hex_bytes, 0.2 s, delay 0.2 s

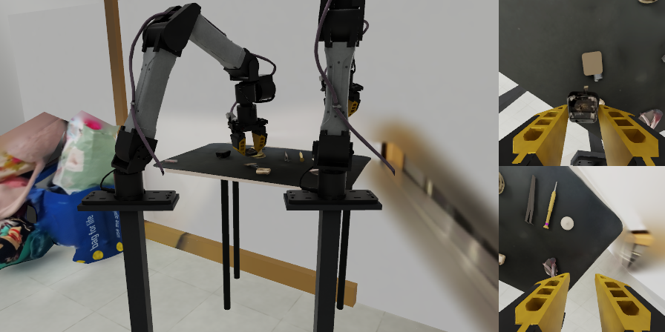R 277 151 1129, 7 97 22, 97 -12 23, 34. L 0 247 1073, 7 100 6, 91 -8 40, 38. Camera 312, 0 27 96, 100 0 0

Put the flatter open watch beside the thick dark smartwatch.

800800800800800800A3490C81E7D37D28458B9A56
